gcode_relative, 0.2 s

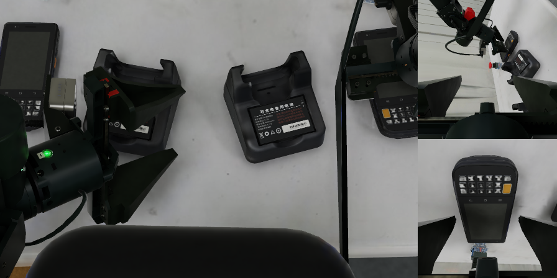R 546 -211 45, 41 7 -91, -16 99 0, 84. L 381 51 198, 55 -80 -23, -24 11 -97, 84. Camera -9 4 849, 50 1 -87, 2 -100 0

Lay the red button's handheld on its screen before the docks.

T1 G91 G1 X6.9 Y0.5 Z-16.7
